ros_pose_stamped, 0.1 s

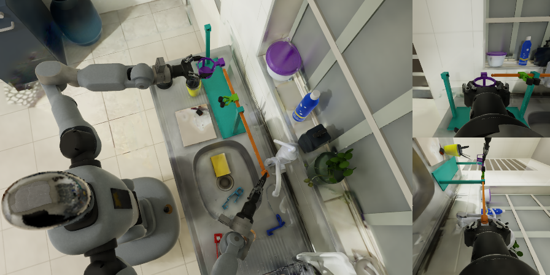R 618 -58 311, 70 71 0, 0 0 100, 26. L 550 470 317, 97 2 -23, 2 -100 0, 80. Camera 347 -166 1444, 8 28 -96, 96 -29 0
right_pose: {position: {x: 0.6175, y: -0.0576, z: 0.3110}, orientation: {x: 0.266, y: 0.654, z: 0.655, w: 0.268}}
right_gripper: {position: 0.0260}
left_pose: {position: {x: 0.5504, y: 0.4705, z: 0.3168}, orientation: {x: -0.785, y: -0.009, z: -0.619, w: 0.007}}
left_gripper: {position: 0.0799}

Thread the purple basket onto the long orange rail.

right_pose: {position: {x: 0.6175, y: -0.0577, z: 0.3108}, orientation: {x: 0.266, y: 0.655, z: 0.655, w: 0.268}}
right_gripper: {position: 0.0000}
left_pose: {position: {x: 0.5498, y: 0.4647, z: 0.3176}, orientation: {x: -0.785, y: -0.009, z: -0.619, w: 0.007}}
left_gripper: {position: 0.0387}
